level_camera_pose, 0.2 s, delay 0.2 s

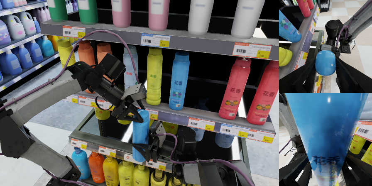R 1 557 532, -90 3 44, 44 -1 90, 60. L 5 432 527, 78 62 -14, -21 4 -98, 44. Camera 765, 0 55 84, 100 0 0
R500639383410503544544499590060 L501608382578562486479504402044

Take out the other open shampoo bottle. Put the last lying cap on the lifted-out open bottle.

R500639383410503544544500590020 L501611382575564484479500402006
